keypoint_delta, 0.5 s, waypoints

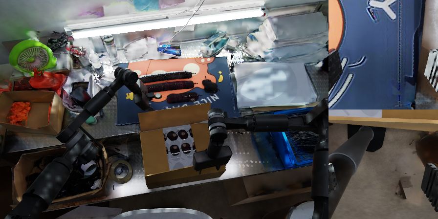R 173 1003 245, 2 99 -16, 97 2 22, 73. L -91 1092 612, 42 91 -6, 15 -14 -98, 73. Camera 1314, -1 88 47, 100 2 0

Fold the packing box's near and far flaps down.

R495553511507495483501493467 L498501499500501506501500497
